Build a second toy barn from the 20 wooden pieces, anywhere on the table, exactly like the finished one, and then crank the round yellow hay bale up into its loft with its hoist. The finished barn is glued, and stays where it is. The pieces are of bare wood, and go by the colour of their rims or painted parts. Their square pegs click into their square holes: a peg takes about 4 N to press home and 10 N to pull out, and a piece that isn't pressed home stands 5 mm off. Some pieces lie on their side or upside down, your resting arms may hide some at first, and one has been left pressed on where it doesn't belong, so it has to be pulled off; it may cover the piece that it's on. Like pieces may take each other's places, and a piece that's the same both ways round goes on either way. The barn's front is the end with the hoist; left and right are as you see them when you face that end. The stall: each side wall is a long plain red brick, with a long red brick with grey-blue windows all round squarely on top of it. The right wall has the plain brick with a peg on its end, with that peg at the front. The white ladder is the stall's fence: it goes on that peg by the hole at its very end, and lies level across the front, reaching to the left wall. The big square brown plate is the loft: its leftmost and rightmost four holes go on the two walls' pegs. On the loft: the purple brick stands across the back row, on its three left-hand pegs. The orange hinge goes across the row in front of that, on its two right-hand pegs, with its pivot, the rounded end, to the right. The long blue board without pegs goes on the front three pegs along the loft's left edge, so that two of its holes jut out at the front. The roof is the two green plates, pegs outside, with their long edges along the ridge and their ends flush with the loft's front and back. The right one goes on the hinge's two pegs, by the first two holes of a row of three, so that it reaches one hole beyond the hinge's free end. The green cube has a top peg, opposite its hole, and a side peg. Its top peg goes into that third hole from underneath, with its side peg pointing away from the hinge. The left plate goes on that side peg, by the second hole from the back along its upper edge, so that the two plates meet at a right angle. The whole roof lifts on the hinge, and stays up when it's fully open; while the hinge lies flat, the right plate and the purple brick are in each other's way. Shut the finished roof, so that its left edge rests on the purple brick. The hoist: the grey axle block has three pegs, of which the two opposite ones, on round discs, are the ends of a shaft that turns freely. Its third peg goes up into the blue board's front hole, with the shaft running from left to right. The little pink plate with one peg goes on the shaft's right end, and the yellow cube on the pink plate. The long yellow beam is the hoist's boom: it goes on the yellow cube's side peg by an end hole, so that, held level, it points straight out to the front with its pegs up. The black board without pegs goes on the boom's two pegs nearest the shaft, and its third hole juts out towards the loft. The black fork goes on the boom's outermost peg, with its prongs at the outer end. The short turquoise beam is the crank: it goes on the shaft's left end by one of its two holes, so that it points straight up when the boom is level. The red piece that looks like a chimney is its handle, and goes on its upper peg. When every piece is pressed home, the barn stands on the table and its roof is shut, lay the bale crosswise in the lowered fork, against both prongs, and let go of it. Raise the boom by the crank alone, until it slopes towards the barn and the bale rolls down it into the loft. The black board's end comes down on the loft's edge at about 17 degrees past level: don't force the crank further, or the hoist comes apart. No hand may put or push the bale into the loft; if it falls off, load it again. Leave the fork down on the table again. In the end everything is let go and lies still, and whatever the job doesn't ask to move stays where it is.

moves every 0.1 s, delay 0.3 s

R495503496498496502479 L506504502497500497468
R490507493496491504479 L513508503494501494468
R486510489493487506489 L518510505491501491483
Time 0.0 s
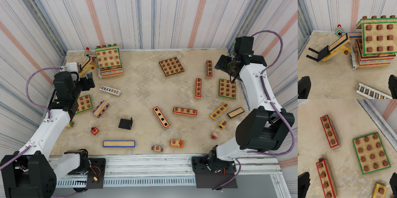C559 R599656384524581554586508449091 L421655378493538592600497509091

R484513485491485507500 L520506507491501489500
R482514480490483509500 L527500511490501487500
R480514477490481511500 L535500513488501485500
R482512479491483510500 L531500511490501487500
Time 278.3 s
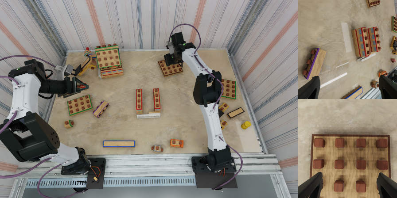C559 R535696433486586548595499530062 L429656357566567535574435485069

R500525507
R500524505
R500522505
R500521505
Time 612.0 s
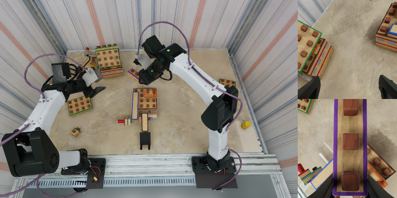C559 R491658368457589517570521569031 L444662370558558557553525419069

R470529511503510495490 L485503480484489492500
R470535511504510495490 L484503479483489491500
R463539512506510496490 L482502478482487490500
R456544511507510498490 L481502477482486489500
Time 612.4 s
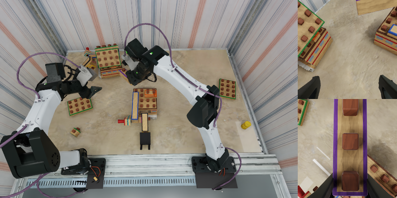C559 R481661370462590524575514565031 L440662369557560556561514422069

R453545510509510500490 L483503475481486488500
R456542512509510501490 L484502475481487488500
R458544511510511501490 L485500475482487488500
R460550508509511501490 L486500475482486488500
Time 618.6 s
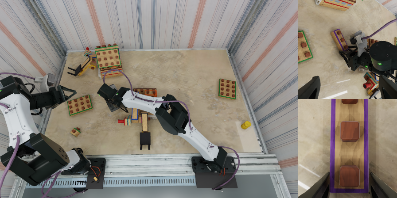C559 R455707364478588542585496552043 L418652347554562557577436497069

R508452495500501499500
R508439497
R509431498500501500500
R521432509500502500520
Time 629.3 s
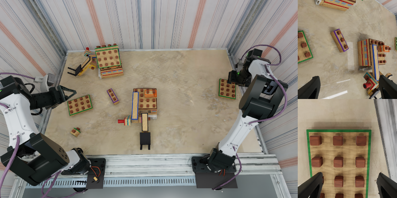C559 R622695390508596526597499476062 L418652347554562557577437497069

R499516504499500500500
R499516503
R499517503
R499516503
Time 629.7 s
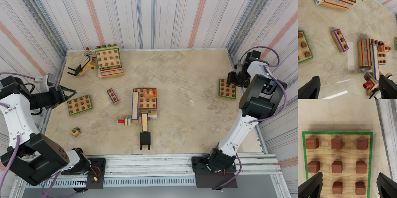C559 R623698390508596526597499476062 L418652347554562557577437497069

R498513503
R498512502
R498511501
R498510501
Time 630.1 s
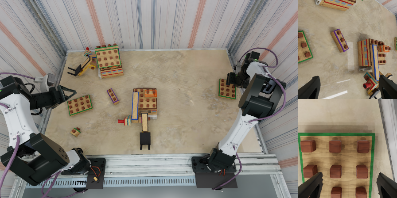C559 R623700391508596526597499476062 L418652347554562557577437497069

R497510501
R498509500
R499505500
hold
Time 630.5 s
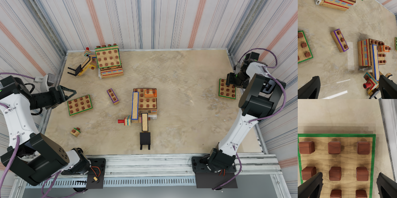C559 R623701391508596526597499476062 L418652347554562557577437497069

hold
hold
R500499501499500500460
R500500500499500500460
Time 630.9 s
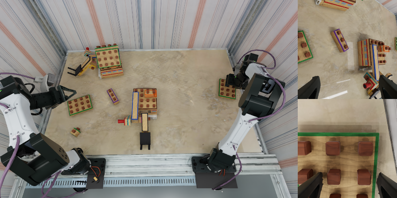C559 R623703391507597525597499476062 L418652347554562557577437497069

R500499500499500500460
R500499500499500500460
R500499500499500500460
hold
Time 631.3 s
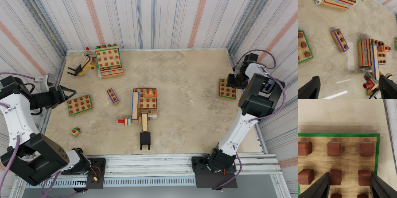C559 R623703391507597525597499476045 L418652347554562557577437497069

hold
hold
hold
hold
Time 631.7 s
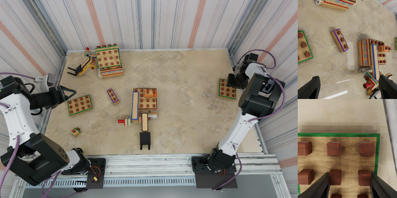C559 R623703391507597525597499476045 L418652347554562557577437497069

hold
R498487497498500500490
R497476493497500501490
R496467495
R496462497500501500490
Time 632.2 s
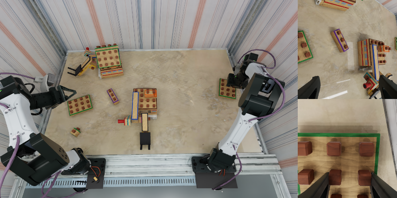C559 R623703391507597524597499476045 L418652347554562557577437497069

R494464498
R492466499
R489467501
R488467502503501499490
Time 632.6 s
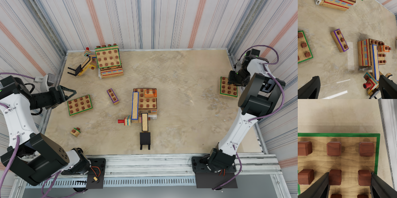C559 R622697391507597521597499476045 L418652347554562557577437497069

R482468503503501500490
R477467504503501500490
R470464506503501500490
R465461507503501500490
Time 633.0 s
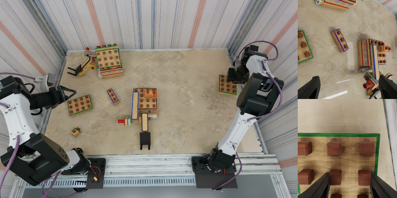C559 R619693392506598520597499477045 L418652347554562557577437497069

R471465504503502500490
R470465502502502500490
R469466499502503500490
R466464500502502499490
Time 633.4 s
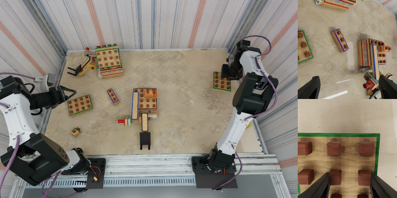C559 R607688396505598519598499479045 L418652347554562557577437497069

R461464499
R460463498502501500490
R462464496
R464466493501502500490
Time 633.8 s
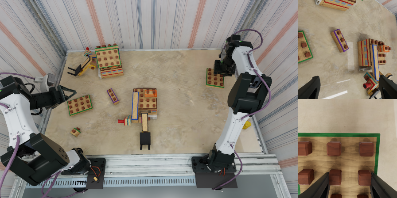C559 R597683397505598518598499480045 L418652347554562557577437497069

R464468491501502500490
R464470489500501499490
R464471488
R464472486501501500490
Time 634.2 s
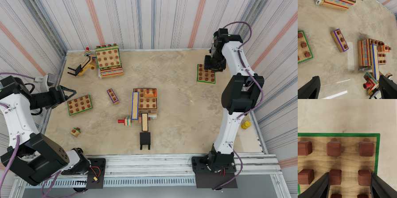C559 R581675398505598519599499483045 L418652347554562557577437497069

R465475485
R465477484501502500490
R465474485502502500490
R465475485503501500490
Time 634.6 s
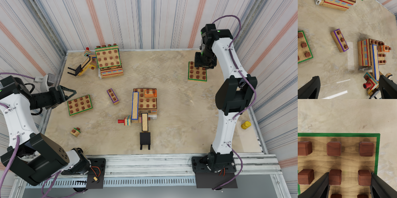C559 R567669396504598519599498486045 L418652347554562557577437497069

R465479483
R465483482502502500490
R465484481503502500490
R465484481504501500490
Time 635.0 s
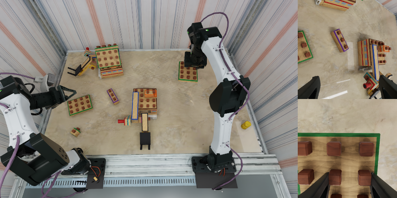C559 R553665393504598520599498489045 L418652347554562557577437497069

R465485480505501500490
R467486479505502501490
R481486484504503501490
R483485482505503501490
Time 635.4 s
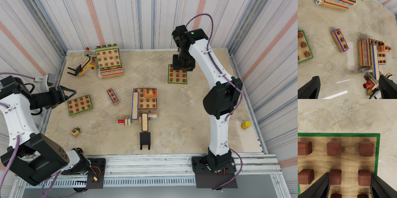C559 R538664387504598520600498492045 L418652347554562557577437497069

R481483480506503501490
R475483476506502501490
R480480481506501503490
R481479480507501503490
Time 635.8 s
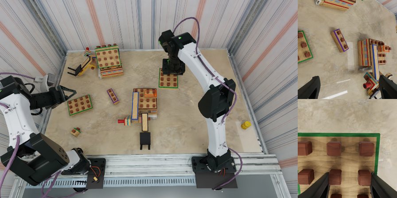C559 R529666382505598519600496493045 L418652347554562557577437497069

R482479478507502503490
R478479474507502503490
R482479480507501504490
R482480478507501504490
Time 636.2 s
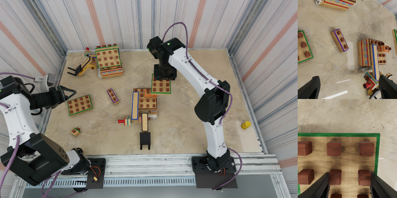C559 R520667375506598519600495495045 L418652347554562557577437497069

R486481478507501504490
R485480477507501504490
R486479482508501505490
R488479485508501505490
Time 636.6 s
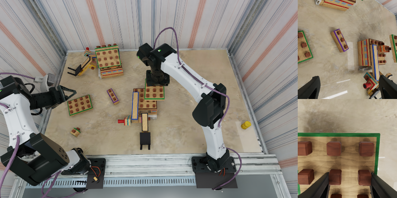C559 R512667367506598519600494498045 L418652347554562557577437497069

R493481489507501505490
R495481492507501505490
R495481493507501505490
R497483495507501505490
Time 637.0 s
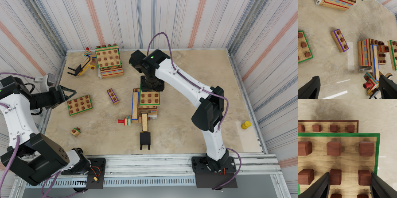C559 R506667360505598520600494501045 L418652347554562557577437497069

R499485497507501505490
R501486500507501505490
R503486501507501505490
R504486501507501505490
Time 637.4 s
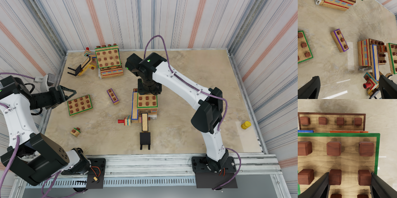C559 R503668357505598520600494502045 L418652347554562557577437497069

R504485501506501505490
R503483502506501505490
R502481502507501506490
R503481502506501505490
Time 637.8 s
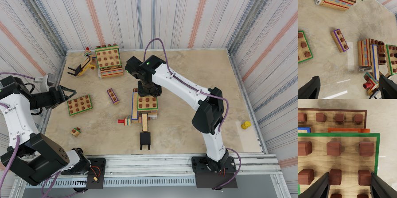C559 R504670357506598520600493502045 L418652347554562557577437497069

R503481502506501505490
R503480502506501505490
R503482502506501505490
R502486502505501504490
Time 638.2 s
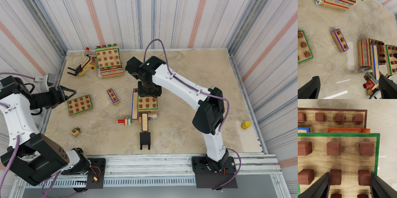C559 R503670357505598521600494502045 L418652347554562557577437497069

R501493502503501502490
R500500502
R500504501
R500504500
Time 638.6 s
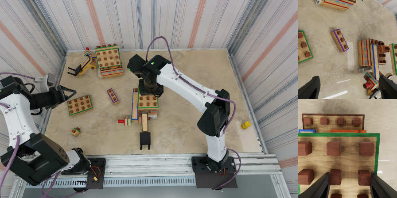C559 R504665357501596526600499502045 L418652347554562557577437497069

R500503500
R500502500
R500502500
hold
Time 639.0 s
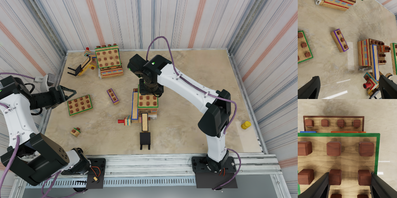C559 R504665357501596527600499501045 L418652347554562557577437497069

R500502500
R500502500
R500502500
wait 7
R501501512499500500490
R501501521498499501490
R499501522
R499504520498498501490
R496506513498497502490
R493507511498497502490
R492505510499497503490
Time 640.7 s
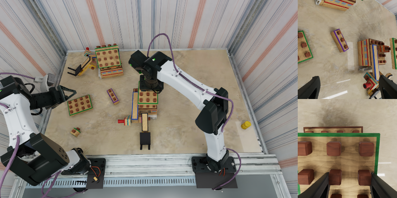C559 R505665363501596528600499499045 L418652347554562557577437497069

R492506508499497503490
R492506505499497504490
R493508503499497503490
R495511501498497502490
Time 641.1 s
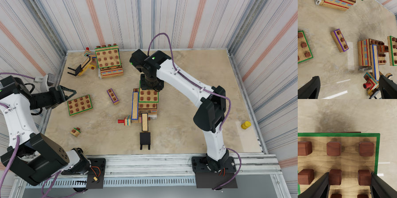C559 R505668366502596527600498498045 L418652347554562557577437497069

R497512499497497501490
R497509499497497502490
R497505499497497502490
R497503499498498502490
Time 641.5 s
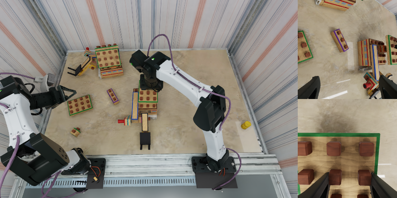C559 R505670366502596527600499499045 L418652347554562557577437497069

R496501499498498502490
R496501499498497502490
R496501499498497502490
R497501499498498502490
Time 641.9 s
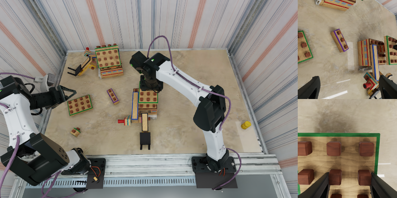C559 R505671366502596527600498499045 L418652347554562557577437497069

R498501500
hold
hold
hold
hold
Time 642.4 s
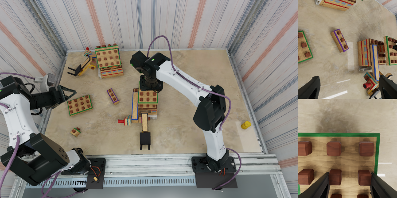C559 R504671366500597525600500500045 L418652347554562557577437497069

R499502500
R499503500
R499503500
R500503500
R501504499
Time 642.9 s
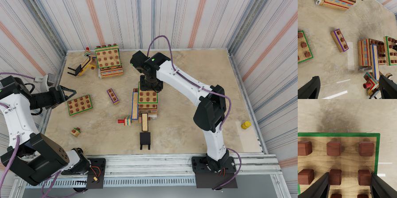C559 R504671366499597525600501501045 L418652347554562557577437497069

R501504499
R501504499
R501502499
hold
